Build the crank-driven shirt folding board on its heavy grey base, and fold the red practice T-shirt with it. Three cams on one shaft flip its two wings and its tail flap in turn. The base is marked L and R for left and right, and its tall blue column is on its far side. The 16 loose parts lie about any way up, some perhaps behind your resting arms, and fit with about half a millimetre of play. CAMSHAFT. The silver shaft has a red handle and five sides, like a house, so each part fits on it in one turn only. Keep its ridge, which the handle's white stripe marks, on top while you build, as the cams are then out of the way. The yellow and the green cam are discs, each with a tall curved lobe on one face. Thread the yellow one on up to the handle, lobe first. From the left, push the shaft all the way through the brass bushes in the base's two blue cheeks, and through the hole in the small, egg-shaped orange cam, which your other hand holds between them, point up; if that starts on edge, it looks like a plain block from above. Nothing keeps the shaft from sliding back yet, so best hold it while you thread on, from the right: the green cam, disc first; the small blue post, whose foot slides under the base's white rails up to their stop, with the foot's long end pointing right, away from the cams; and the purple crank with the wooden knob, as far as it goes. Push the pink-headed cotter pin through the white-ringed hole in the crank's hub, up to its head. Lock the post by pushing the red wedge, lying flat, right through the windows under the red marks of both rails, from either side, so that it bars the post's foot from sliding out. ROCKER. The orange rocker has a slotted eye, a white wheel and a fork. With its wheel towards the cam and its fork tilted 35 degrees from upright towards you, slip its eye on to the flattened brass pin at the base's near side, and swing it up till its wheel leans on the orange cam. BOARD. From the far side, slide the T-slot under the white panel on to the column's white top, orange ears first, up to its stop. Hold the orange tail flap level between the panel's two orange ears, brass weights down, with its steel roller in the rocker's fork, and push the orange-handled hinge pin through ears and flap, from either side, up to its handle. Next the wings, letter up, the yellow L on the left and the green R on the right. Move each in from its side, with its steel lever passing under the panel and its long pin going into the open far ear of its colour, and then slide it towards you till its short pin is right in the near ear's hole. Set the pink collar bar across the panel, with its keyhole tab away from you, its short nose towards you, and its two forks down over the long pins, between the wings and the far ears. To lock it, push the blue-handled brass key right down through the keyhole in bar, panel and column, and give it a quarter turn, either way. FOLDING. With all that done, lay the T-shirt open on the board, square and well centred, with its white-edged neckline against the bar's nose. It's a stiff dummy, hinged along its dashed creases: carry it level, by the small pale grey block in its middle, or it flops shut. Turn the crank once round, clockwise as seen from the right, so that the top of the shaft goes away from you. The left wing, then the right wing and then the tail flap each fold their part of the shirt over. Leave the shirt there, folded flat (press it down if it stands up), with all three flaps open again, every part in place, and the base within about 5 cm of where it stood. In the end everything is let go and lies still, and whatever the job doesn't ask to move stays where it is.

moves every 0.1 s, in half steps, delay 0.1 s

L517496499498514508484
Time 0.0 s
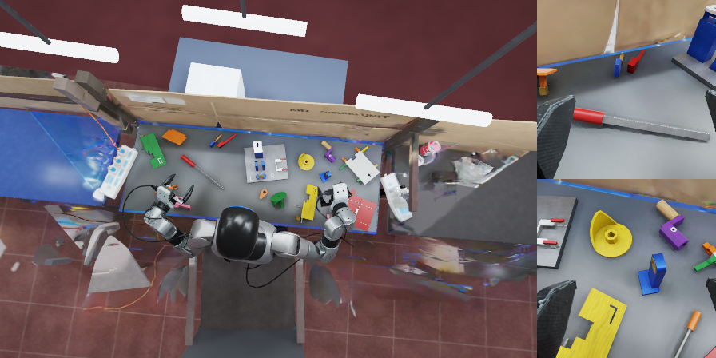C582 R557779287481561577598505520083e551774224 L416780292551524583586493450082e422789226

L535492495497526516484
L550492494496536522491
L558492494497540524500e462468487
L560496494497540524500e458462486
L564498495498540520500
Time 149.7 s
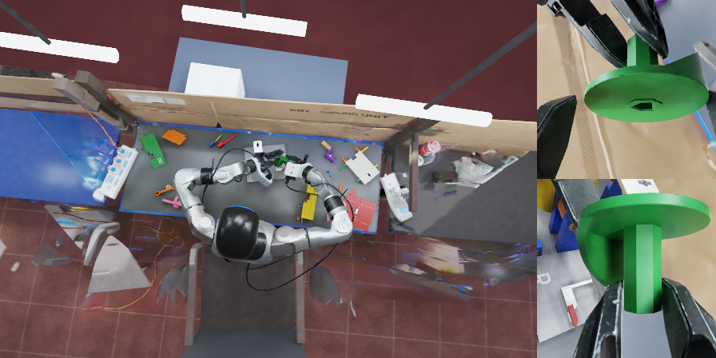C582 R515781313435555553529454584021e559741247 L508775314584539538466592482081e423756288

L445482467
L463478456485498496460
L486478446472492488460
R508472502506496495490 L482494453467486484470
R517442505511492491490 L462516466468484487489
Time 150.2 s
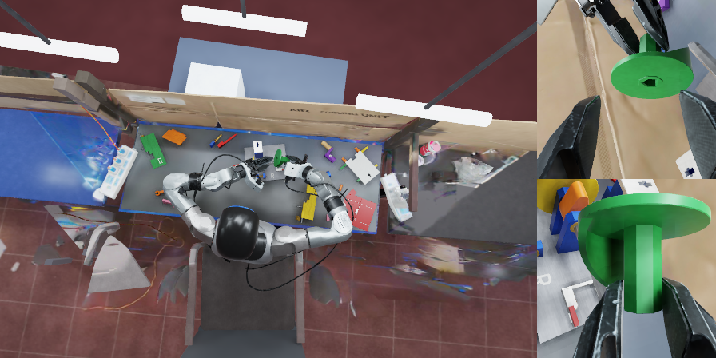C582 R515780313435555553528453584021e559740247 L500768306585536538473592472040e414754282

R521432508514492487490 L457524475474486490500
R534452512517490486490 L452530480476490489500
R550478514515490484490 L443540481476490489500
R556488516516492482490 L443544481476490489500
R554516514516492482490 L449542481479494488500
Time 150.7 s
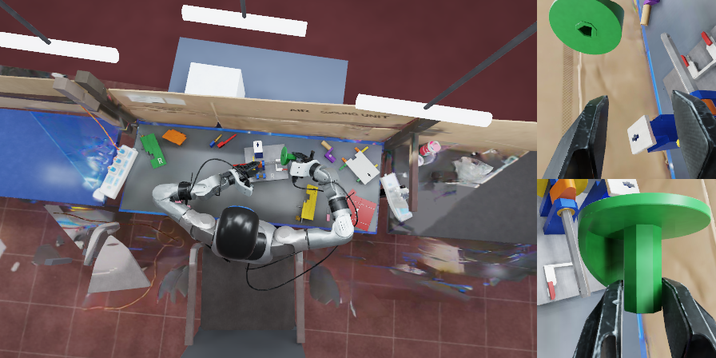C582 R524772315439558554515441580021e559739246 L486775303583535543487587453038e405753271

R551540512516490482490 L446546486477494487500
R548550514515490484490 L442550492478494490500
R538558511513494483490 L445552497477492487500
R531564509513494485490 L444556499477492487500
R521564506510494486490 L445556503478492490500
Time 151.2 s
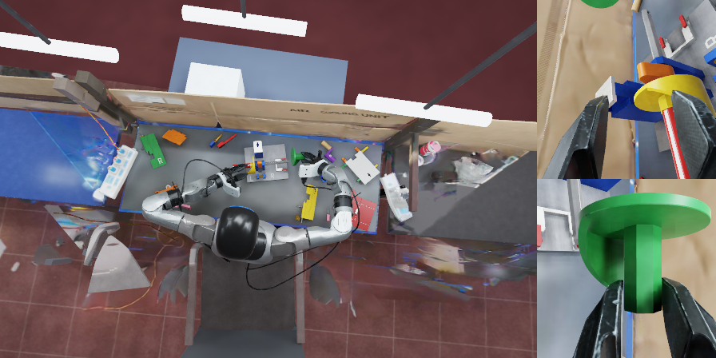C582 R531783317441559555503433575021e559743248 L475783304584533544498582443038e400749262

R517542505507498491490 L461542499483496495500
R510534503506500493490 L467538499485496496500
R503532503504500495490 L469538499484494497500
R499534502504498495490 L468540501484494497500
R499530502504498495490e498524501 L475536501484496497500
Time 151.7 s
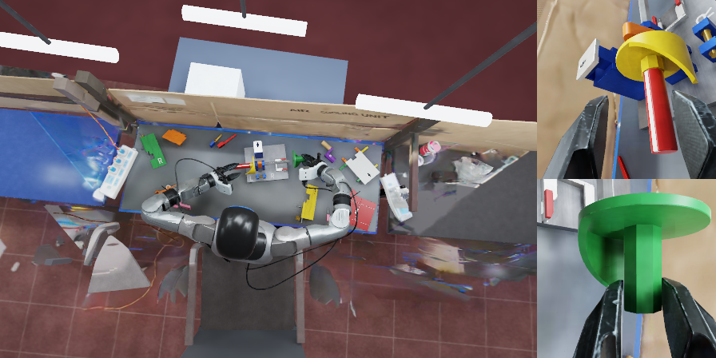C582 R532792317443560556497430572021e558748250 L469789306584531545503579438038e399749260

R502526501e498522499 L477534500486496498500
R501514504 L480530496486496498500
R504504509505502497490 L483528495486496498500
R503508505 L485526496488496499500
R501510504502500499490 L485524496487496501500
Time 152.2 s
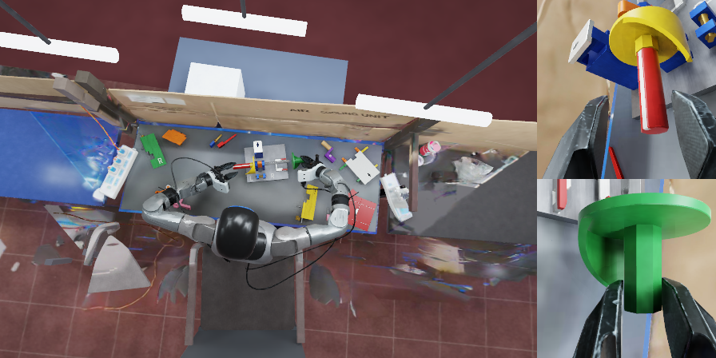C582 R532797317443561556494429571021e557752251 L466792307584531545506577436038e399751261

R501510504 L485524496487496501500
R501510504502500499490 L485524494488496499500
R501506502 L485522494488496499500
R502504501 L490520493489496501500
L492516491489498501500
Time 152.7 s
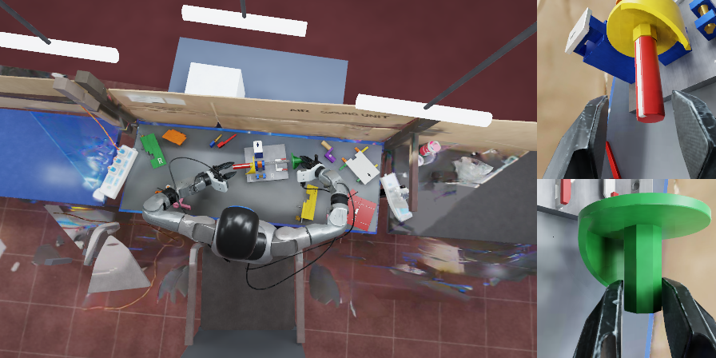C582 R532799317444561556493429570021e557753251 L464793307584531545507576435038e399752261

L492516491489498501500
L495516490489498501500
L492516491491498502500
L492516491491498502500
L494516492491498502500
L494516492491498502500
L492516491491498502500
L492516491491498502500
L494516492491498502500
L494516492491498502500
L492516491491498502500
L492516491491498502500
L494516492491498502500
L494516492491498502500
L492516491491498502500
L492516491491498502500
L494516492491498502500
L494516492491498502500
L492516491491498502500
L492516491491498502500
L494516492491498502500
L494516492491498502500
L494516492491498502500
L493522490487496502500
L493530488482494503500
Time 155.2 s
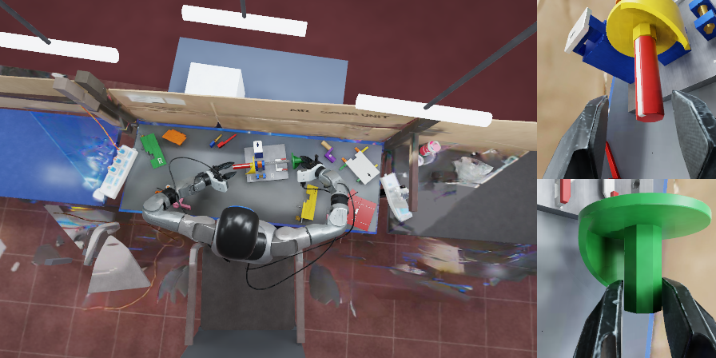C582 R532799317444560557494429570021e557753251 L464794307584532545507575434038e399752261

L498526491485494502500
L504520495489496501500
L507516498491498502500
L507514498492500500500
L507512498492500500500
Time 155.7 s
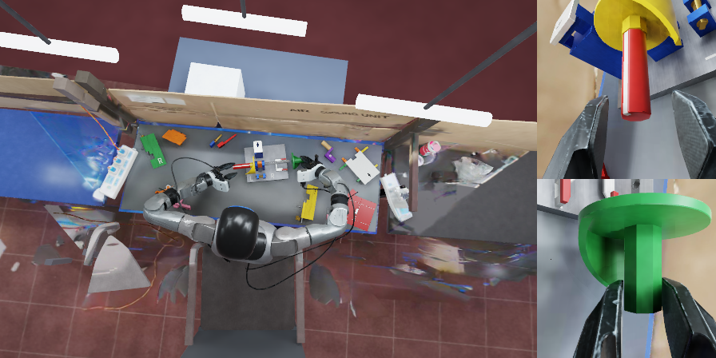C582 R532799317444560557494429570021e557753251 L466796307583534545508572431038e400754261

L506512500494498500500
L508512502494498500500
L512512503
L512512503
L509514507
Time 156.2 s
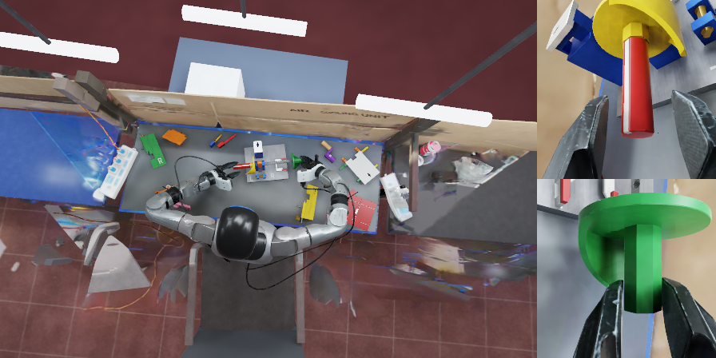C582 R532799317444560557494429570021e557753251 L468797309583534544508571430038e400756263

L511514505
L509514505496500501500
L506512502
L504512501
L504510501
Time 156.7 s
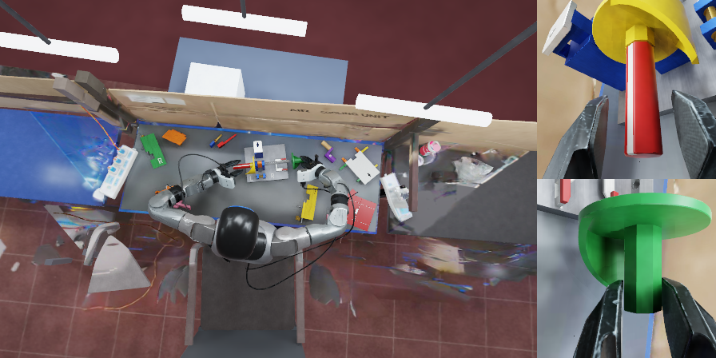C582 R532799317444560557494429570021e557753251 L471798310583533544509571430038e402759264

L504510499
L502510499498500501500
L502508499
L502506499
L501506498499500502500
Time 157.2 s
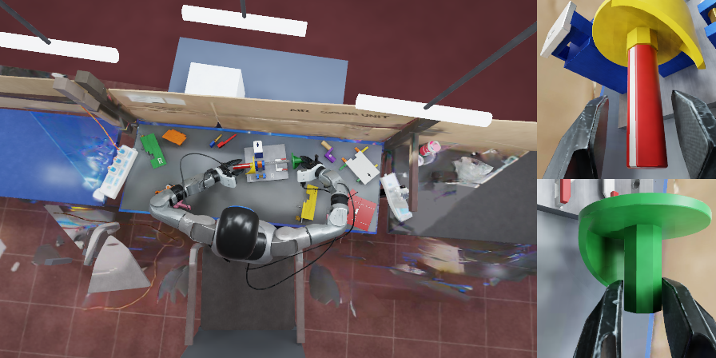C582 R532799317444560557494429570021e557753251 L472798311583533545509571431038e402760265

L499508498
L499508496
L499506496
L499506496
L499506496
L499506496
L499506496
L499506496
L499506496
L500506494
L499506496
L499506496
L499506496
L499504496
L499506496
L499504496
L499504496
L499506496
L499506496
L499506496
L499506496
L499504496
L499504496
L499504496
L499502498
hold
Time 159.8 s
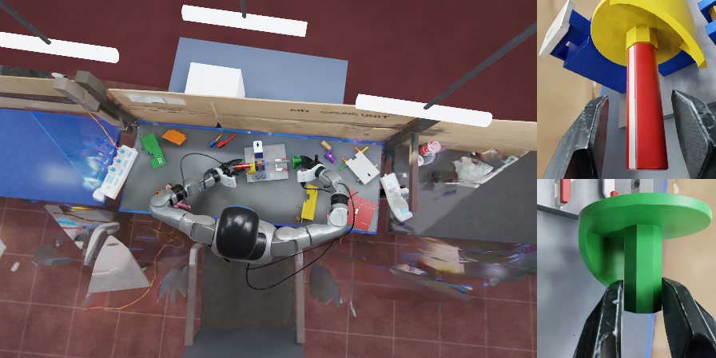C582 R532799317444560557494429570021e557753251 L472799311583534544508571430038e402760265

L499504498
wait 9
L501498498
L501496498
L501496498
hold
hold
hold
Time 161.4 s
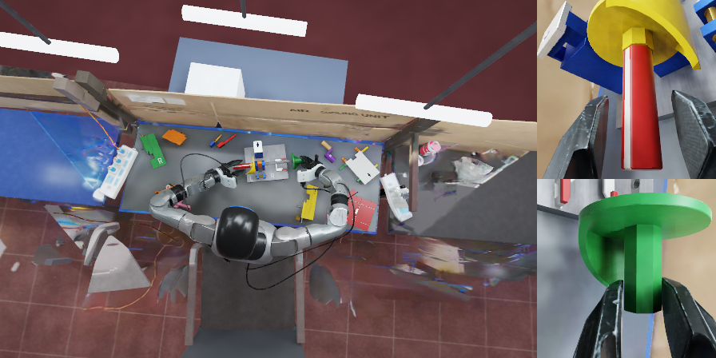C582 R532799317444560557494429570021e557753251 L472799311583534544508571430038e402760265

hold
hold
L499498502500500500461
L499498502500500500461
L499498502500500500476
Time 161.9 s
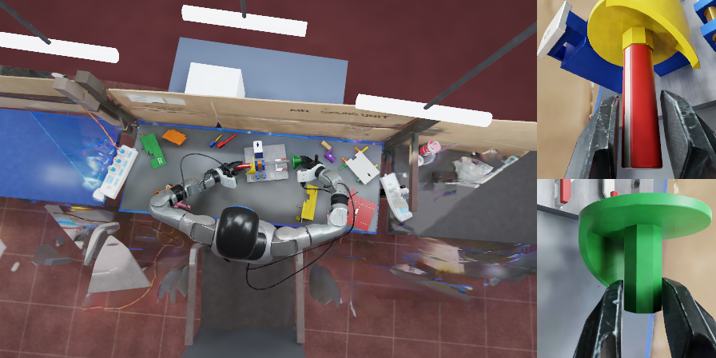C582 R532799317444560557494429570021e557753251 L472798311583534544508571430019e402759265

L500500500500500500481
L499500502500500500481
L500498500500500500481
R496500501 L500500500
R489498501504498501490 L500498500
R485498500506498502490 L502500501
R484498499506496502490 L502500501
R490498499
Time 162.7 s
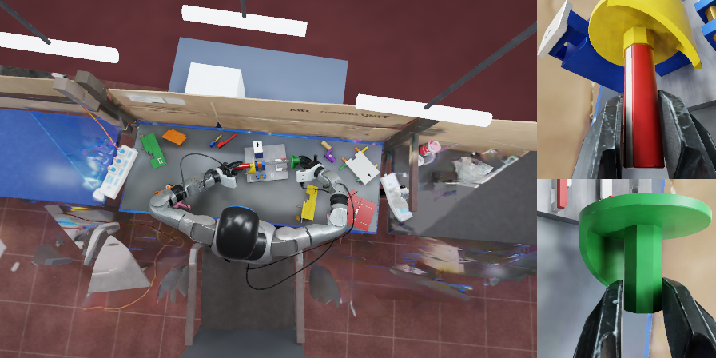C582 R530798317443559558494427568021e557753251 L472798311583534544508571430019e402759265

R496498501
hold
hold
hold
hold
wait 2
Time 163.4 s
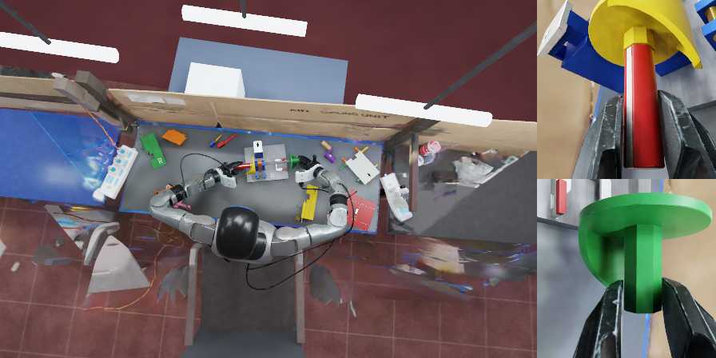C582 R530798317443558558494427568021e557753251 L472798311583534544508571430019e402759265

hold
R496500499
R494500498
R494500498
R496500499
R498500499
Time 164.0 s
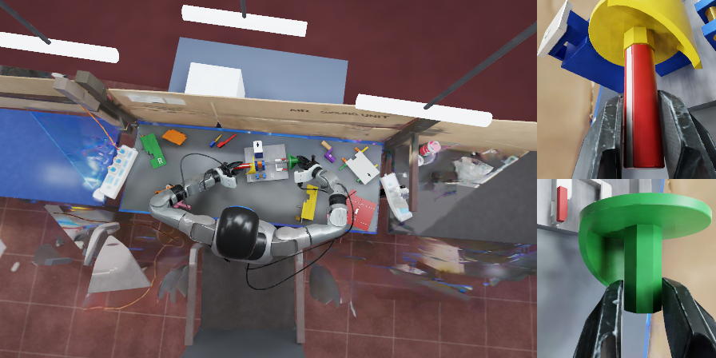C582 R528798317442558558494427568021e557753251 L472798311583534544508571430019e402759265

R496500499
R496498499
R496498499
R496498499
R496498499
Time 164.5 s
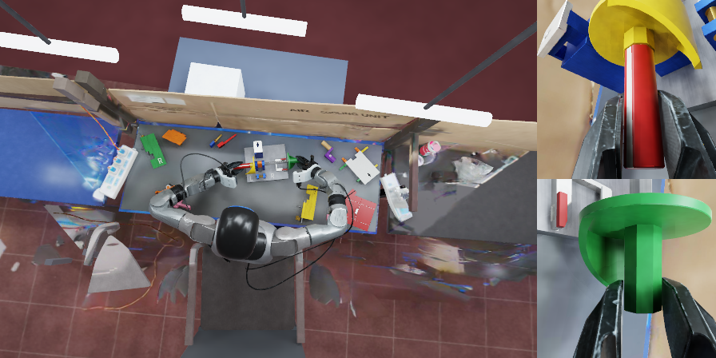C582 R527798317442558558494427568021e557753251 L472798311583534544508571430019e402759265

R496498499
R498498499501500498490
R494500498
R490498499
R490500499
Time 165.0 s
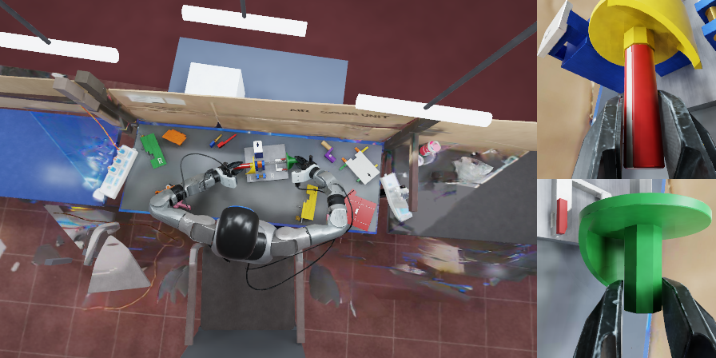C582 R526798317443558558493427568021e557753250 L472798311583534544508571430019e402759265

R488500499
R486500498
R486500498
R486500498
R486500498
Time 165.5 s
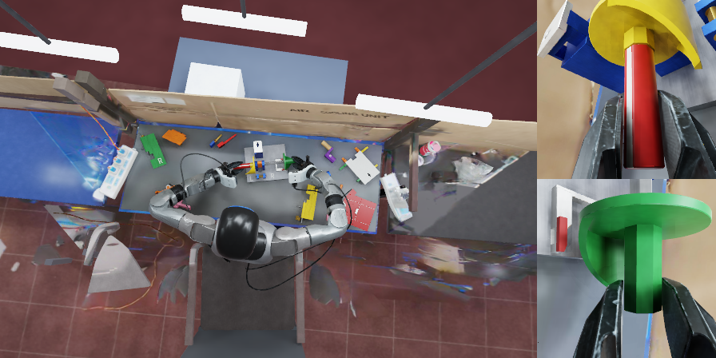C582 R522798316443558558493427568021e558752250 L472798311583534544508571430019e402759265

R486500498
R486500498
R486500498
R486500498
R486500498
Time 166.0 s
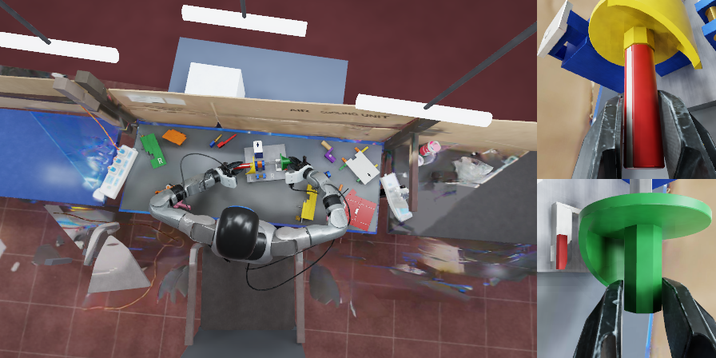C582 R519798316443558558493427568021e558752250 L472798311583534544508571430019e402759265

R484500497
R484500499
R484500499
R482500499
R482500499
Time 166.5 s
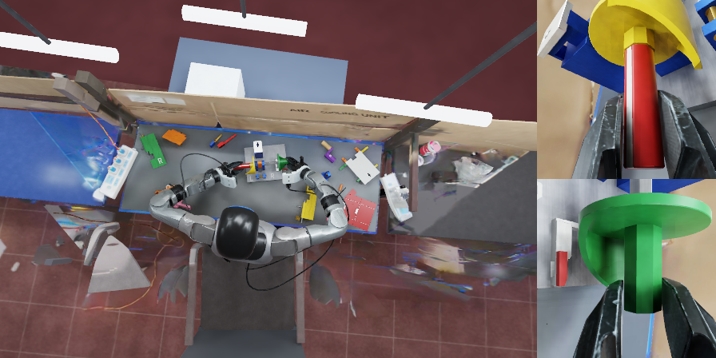C582 R517798316444559558493427568021e558752250 L472798311583534544508571430019e402759265

R478500498
R476498497
R474498497
R474500497
R478500498
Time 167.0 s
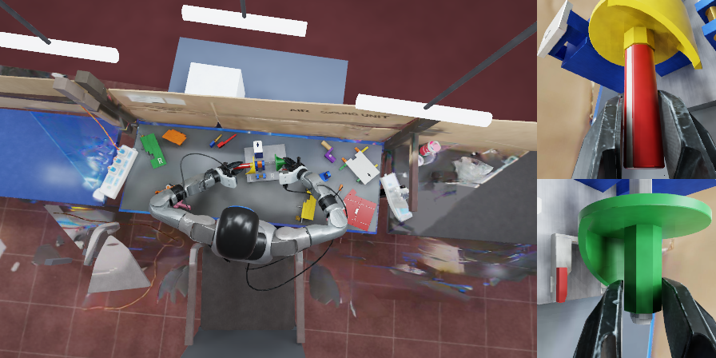C582 R514798315444559558494427568021e557753250 L472798311583534544508571430019e402759265

R476500497
R476498497
R476498497
R475498499
R473498499
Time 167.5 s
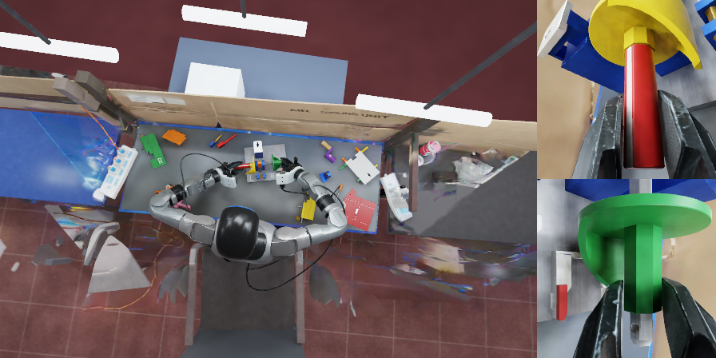C582 R511798315444559558494427568021e557753251 L472798311583534544508571430019e402759265

R476498497
R476498497
R475498499
R473500499
R473498499
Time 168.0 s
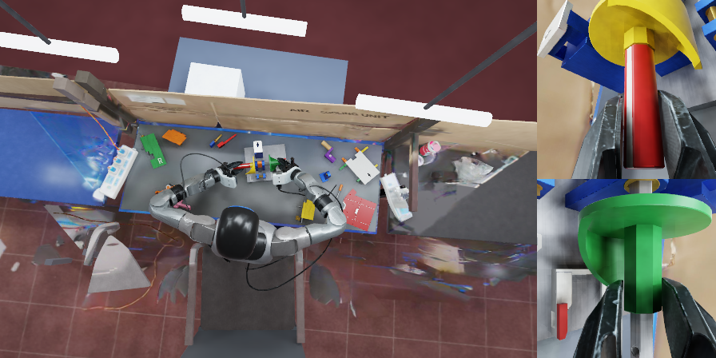C582 R508798315444559558494427568021e557754252 L472798311583534544508571430019e402759265

R500500500500500500490
R500500500
hold
hold
hold
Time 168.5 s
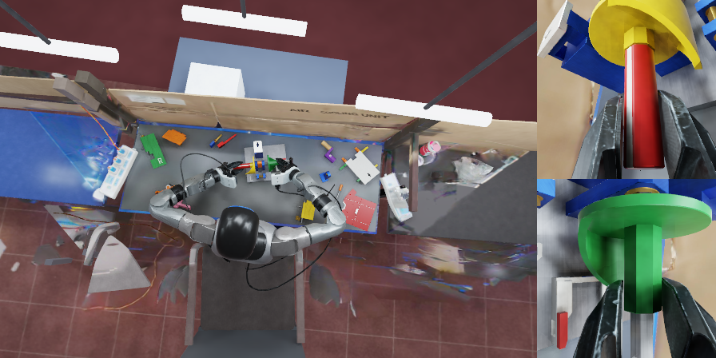C582 R507798315444559558494427568021e557754252 L472798311583534544508571430019e402759265

R496500499498498499490
R490498497496496501490
R487498496494494500490
R487498496496496501490
R485498496503496503490
R483498495511494505490
R481498493507494506490
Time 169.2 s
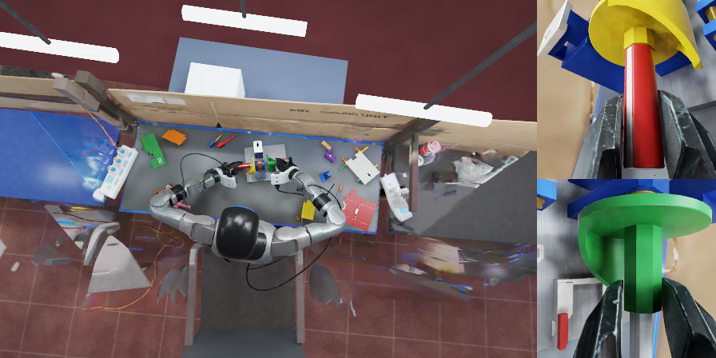C582 R506798315443559558493427568021e556754253 L472798311583534544508571430019e402759265

R482498491499494504490
R481498488493494504490
R479496488491492504490
R479494488498492506490
R478492490509492507490
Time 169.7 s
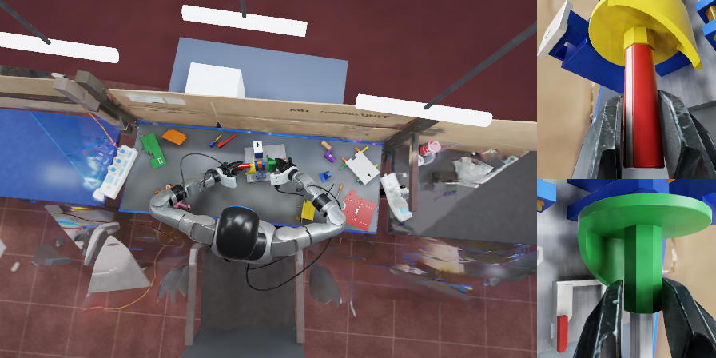C582 R506798314444560557493428569021e556754252 L472798311583534544508571430019e402759265

R476494491506492508490
R474494490498490506490
R474494488496490505490
R476494489496490505490
R476494489498492506490
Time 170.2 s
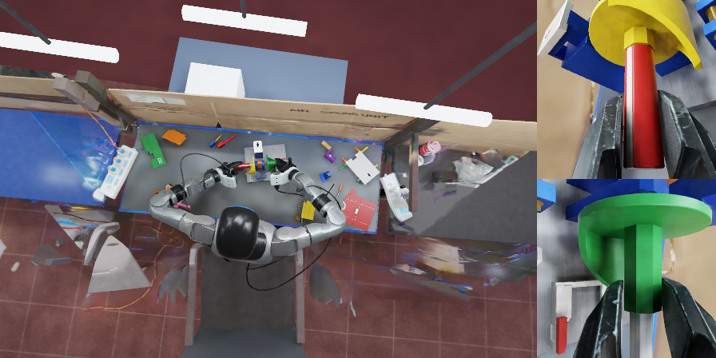C582 R506798314443559558493427567021e556754252 L472798311583534544508571430019e402759265

R476494489498492506490
R476494489498492506490
R476494489498492506490
R476494489498490506490
R478494490500492506490
R480494490500492506490
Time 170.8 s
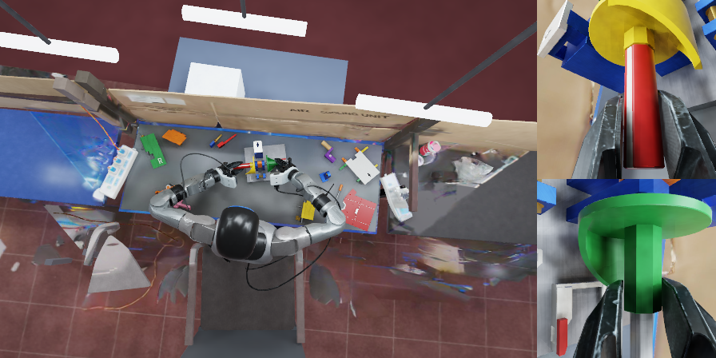C582 R505798314443559558493427568021e556754252 L472798311583534544508571430019e402759265

R481496493499494504490
R485498494499496502490
R483498493
R481498493
R479498492499494502490
R479498492499494502490
R476496491501492504490
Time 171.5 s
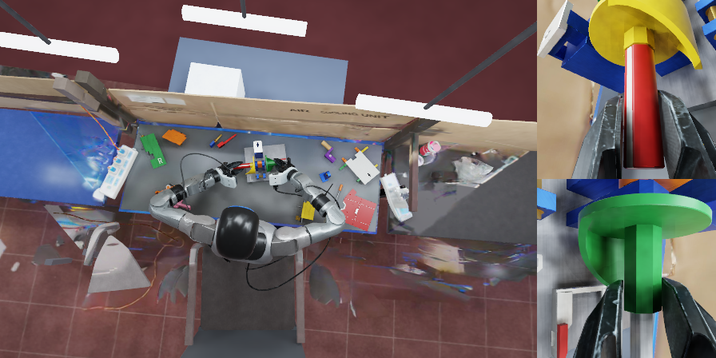C582 R504798314443559558493427568021e556755253 L472798311583534544508571430019e402759265

R474496490501492504490
R474496490501492504490
R476496491501492504490
R477496491501492504490
R478496490501492504490
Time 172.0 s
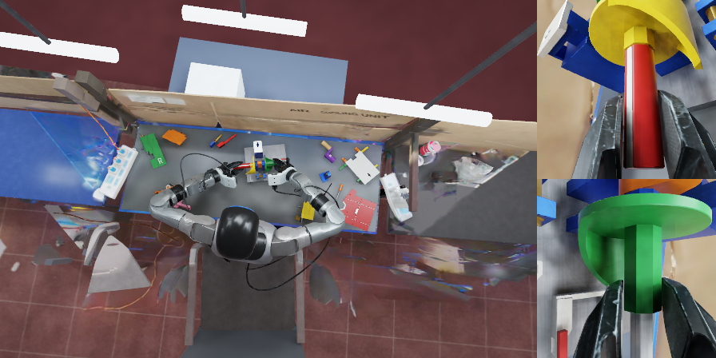C582 R503798314443559558493427568021e556755253 L472798311583534544508571430019e402759265

R479496492501492504490
R479496492499492504490
R480496490499492504490
R480496490501492504490
R480496490501492504490
R479496492501492504490
R489498495499496502490
R499502498500498500490 L500502500
R499500498500498500517
R499500498500498500517
R509492490501500498514
R520488487
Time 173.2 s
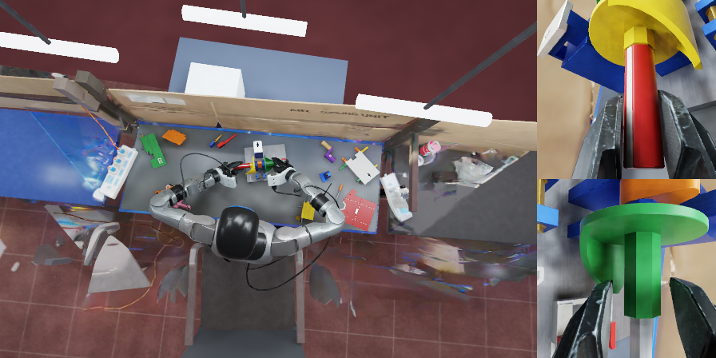C582 R503798313442558557492427567036e556754252 L472798311583534544508571430019e402760265

R520488487
R516490488
R514490487
R517490490
R511492491
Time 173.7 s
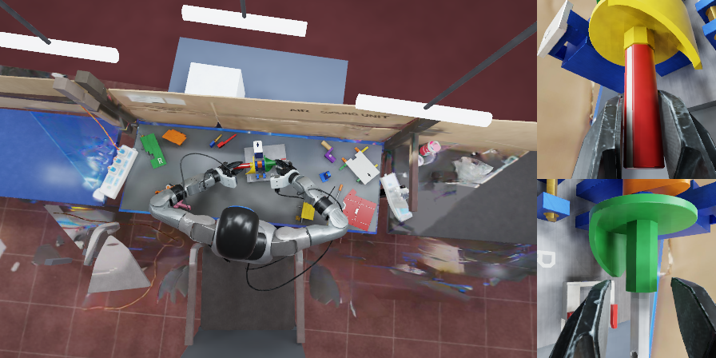C582 R506795311443559557492426567036e558751249 L472798311583534544508571430019e402760265

R510494493
R510496493
R512494493
R512494493
R512496495
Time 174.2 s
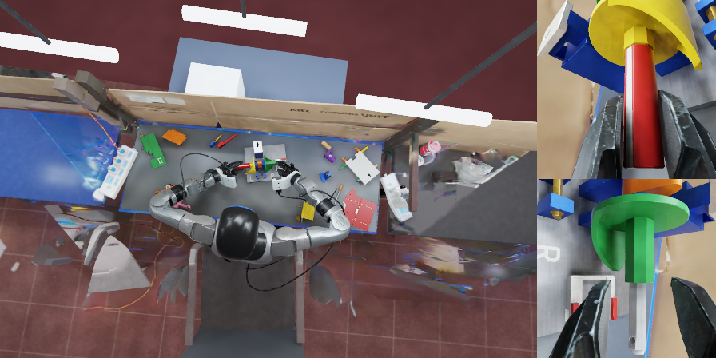C582 R508793309443559557492426567036e559749248 L472798311583534544508571430019e402760265

R507500498498502499509
R506502500498502499509
R506502500498502499505
R506504500
R508504500
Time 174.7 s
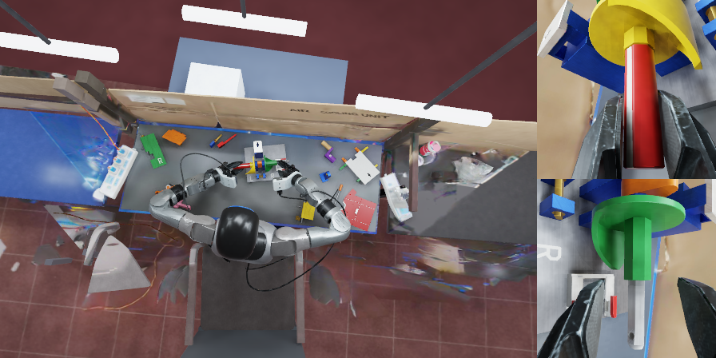C582 R508793309442558557492426567045e559748247 L472798311583534544508571430019e402760265

R508504500
R508504500
R510504501
R510504501
R508504500
R508504500
R508504500
R508504500
R508504500
R508504500
R506504502
R506502502
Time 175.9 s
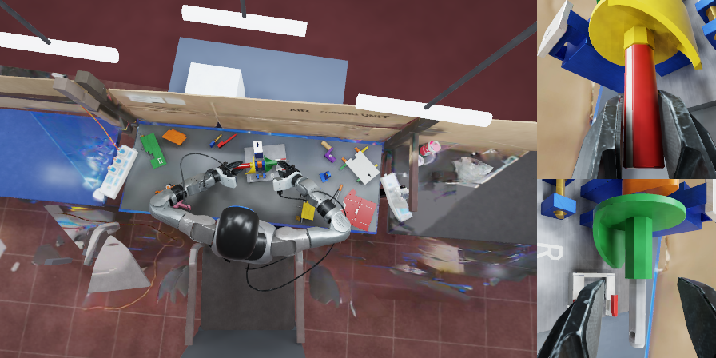C582 R508793308442559557492427568045e559748247 L472798311583534544508571430019e402760265

R504502501
R504502501
R504502501
R504502501
R504502501
R504502501
R504502501
R504502501
hold
R503498505502502499500e500500500
R502490515507502498500e499502504
R500476529516502496500e498504508
R497456545524502495500e497506512
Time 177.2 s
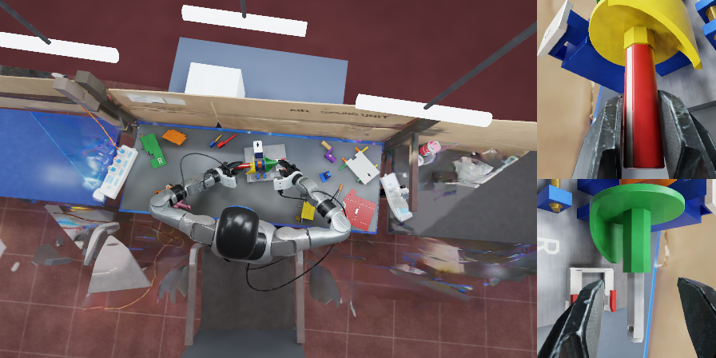C582 R509791311444557560493424565045e559749248 L472798311583534544508571430019e402760265

R501436563533504493500e496508515
R503416576541506493500e494508521
R507394585550510494500e491510523
R514370589556516493500e490510526
R520346589561522497500e487510530
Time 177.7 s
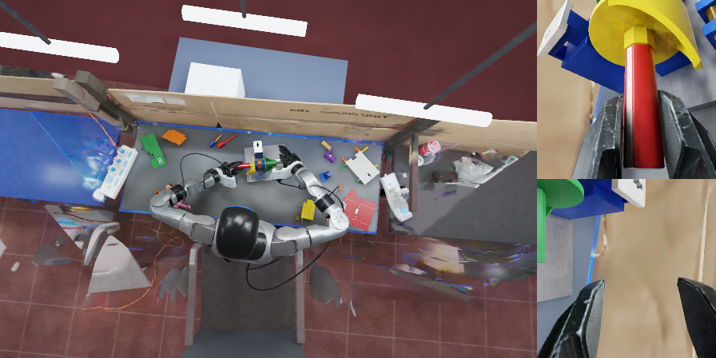C582 R509775326450540577494410543045e557750252 L472798311583534544508571430019e402760265

R534318585568528501500e487510532
R544300571571532506500e484510533
R563282556573540513500e481510536
R584268535575546522500e479506538
R607272506573550529500e477506537
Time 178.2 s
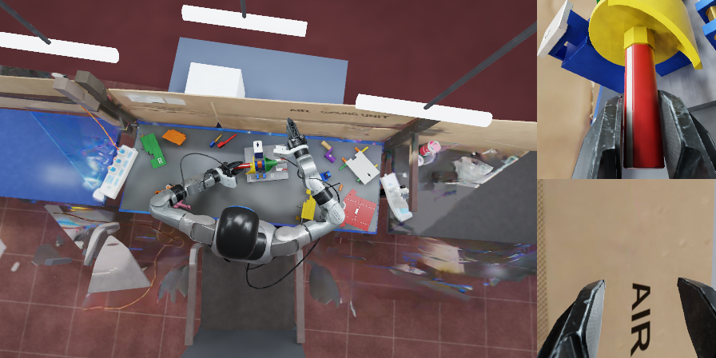C582 R520730341474488596508401490045e553753260 L472798311583534544508571430019e402760265

R631280479570554539500e475506536
R653302452567556548500e472506540
R679330429564560560500e470504539
R696372411557560569500e468502539
R704422398549558576500e464500538
